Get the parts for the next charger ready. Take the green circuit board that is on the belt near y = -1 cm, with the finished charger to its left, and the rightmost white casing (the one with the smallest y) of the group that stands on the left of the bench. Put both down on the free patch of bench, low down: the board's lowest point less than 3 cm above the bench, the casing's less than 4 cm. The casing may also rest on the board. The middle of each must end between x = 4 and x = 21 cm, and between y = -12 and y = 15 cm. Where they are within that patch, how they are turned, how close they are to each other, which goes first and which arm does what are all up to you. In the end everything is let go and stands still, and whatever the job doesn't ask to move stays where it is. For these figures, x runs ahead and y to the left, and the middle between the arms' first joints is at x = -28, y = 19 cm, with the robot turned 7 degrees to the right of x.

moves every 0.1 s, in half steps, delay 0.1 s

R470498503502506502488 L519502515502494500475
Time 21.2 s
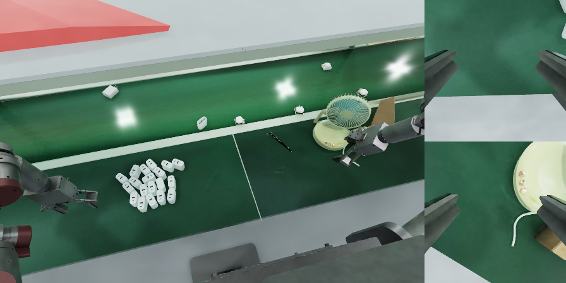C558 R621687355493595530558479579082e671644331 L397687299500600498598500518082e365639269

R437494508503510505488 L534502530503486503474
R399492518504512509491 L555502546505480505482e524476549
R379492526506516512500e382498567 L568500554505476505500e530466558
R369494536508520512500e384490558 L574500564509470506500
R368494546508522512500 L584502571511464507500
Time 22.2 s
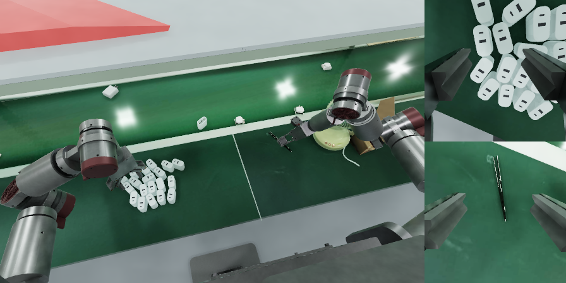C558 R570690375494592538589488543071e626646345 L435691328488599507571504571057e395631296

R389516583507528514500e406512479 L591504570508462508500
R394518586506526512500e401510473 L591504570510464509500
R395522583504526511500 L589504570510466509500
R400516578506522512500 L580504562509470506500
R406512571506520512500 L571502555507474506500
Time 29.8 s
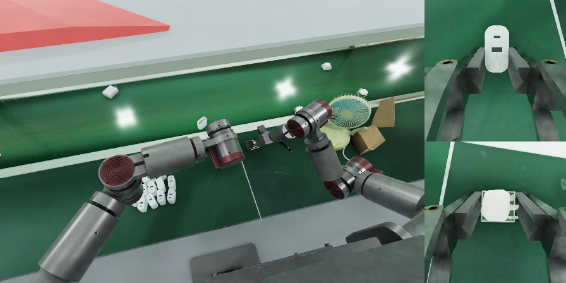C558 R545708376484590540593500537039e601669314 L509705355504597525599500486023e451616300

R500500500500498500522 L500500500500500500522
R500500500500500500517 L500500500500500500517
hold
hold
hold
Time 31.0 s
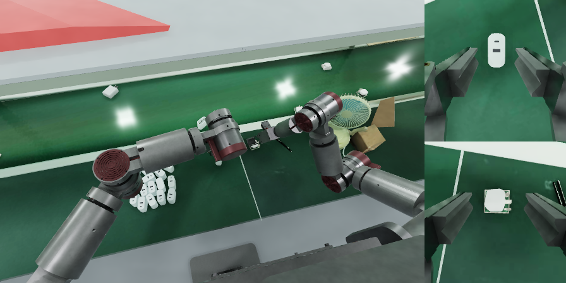C558 R547695373484590540593500538060e598664318 L508692355504597525599500486043e450609300

R501462494 L502464502
R498486500 L500488502e500482500
L500498498e500488500
hold
hold
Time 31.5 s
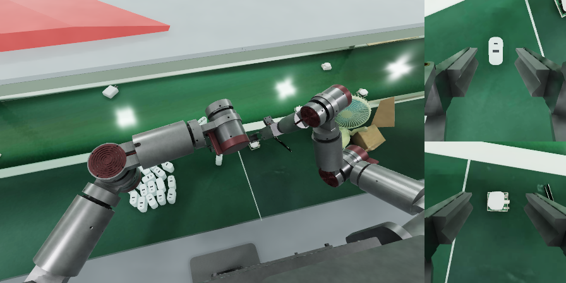C558 R547690372484590540593500538060e595661321 L509687355504597525599500486043e450604300

hold
hold
hold
hold
hold
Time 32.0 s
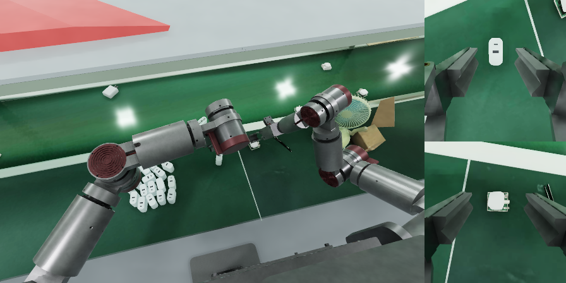C558 R547690372484590540593500538060e595661321 L509687355504597525599500486043e450604300

hold
hold
hold
hold
hold
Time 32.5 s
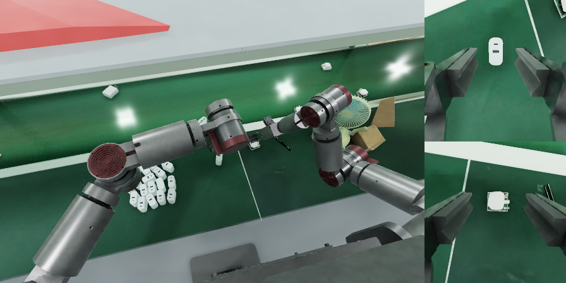C558 R547690372484590540593500538060e595661321 L509687355504597525599500486043e450604300

hold
hold
hold
hold
hold
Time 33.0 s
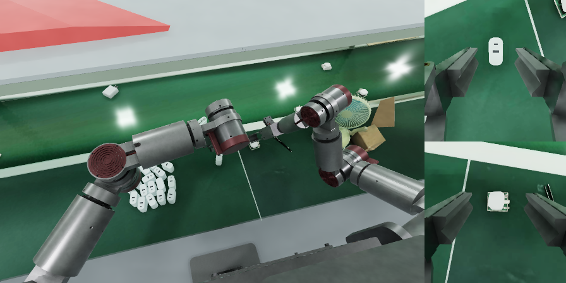C558 R547690372484590540593500538060e595661321 L509687355504597525599500486043e450604300

done
